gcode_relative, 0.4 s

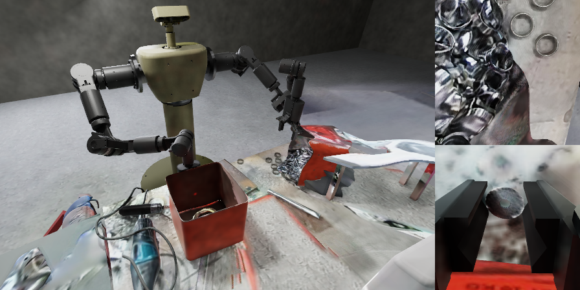R 388 -106 15, 0 0 -100, 7 100 0, 21. L 390 430 203, -6 3 -100, -100 -4 6, 78. Camera 1097 -350 821, -73 39 -56, 47 88 0

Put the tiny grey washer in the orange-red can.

T1 G91 G1 X-1.2 Y0.3 Z-0.5 A0.0 B0.0 C0.0 S14.5
